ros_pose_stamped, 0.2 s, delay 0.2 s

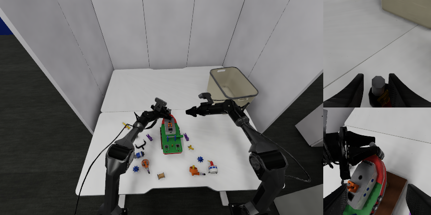R 475 -104 274, 42 68 -61, 49 -73 -47, 71. L 562 30 187, 64 -59 -49, -67 -74 1, 30. Camera -45 70 929, 65 0 -76, -3 -100 -3
right_pose: {position: {x: 0.4749, y: -0.1040, z: 0.2740}, orientation: {x: -0.880, y: -0.169, z: -0.300, w: 0.326}}
right_gripper: {position: 0.0711}
left_pose: {position: {x: 0.5622, y: 0.0295, z: 0.1871}, orientation: {x: 0.807, y: -0.310, z: 0.467, w: 0.185}}
left_gripper: {position: 0.0300}

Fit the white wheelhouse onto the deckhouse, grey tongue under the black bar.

right_pose: {position: {x: 0.4048, y: -0.1182, z: 0.2051}, orientation: {x: -0.857, y: -0.419, z: -0.274, w: 0.119}}
right_gripper: {position: 0.0720}
left_pose: {position: {x: 0.5493, y: 0.0392, z: 0.2081}, orientation: {x: 0.806, y: -0.310, z: 0.468, w: 0.188}}
left_gripper: {position: 0.0311}
